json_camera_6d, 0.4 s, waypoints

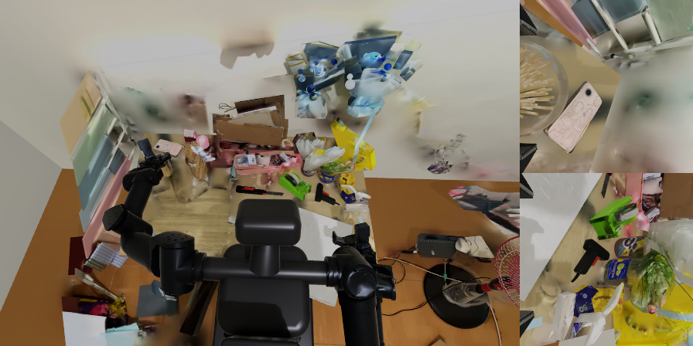R 363 238 1205, -16 -43 89, 98 -19 9, 107. L -519 -73 1407, -29 -28 91, 91 -36 18, 106. Camera 1318, -2 -48 -88
{"right": {"position": [0.363, 0.238, 1.205], "rotation": [-0.127, -0.883, -0.452, 0.979, -0.186, 0.088], "gripper": 0.107}, "left": {"position": [-0.519, -0.073, 1.407], "rotation": [-0.280, -0.890, -0.360, 0.914, -0.362, 0.184], "gripper": 0.106}}

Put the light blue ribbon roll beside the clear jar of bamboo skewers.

{"right": {"position": [0.363, 0.238, 1.205], "rotation": [-0.127, -0.883, -0.452, 0.979, -0.186, 0.088], "gripper": 0.107}, "left": {"position": [-0.503, -0.040, 1.349], "rotation": [-0.264, -0.902, -0.341, 0.925, -0.338, 0.177], "gripper": 0.107}}
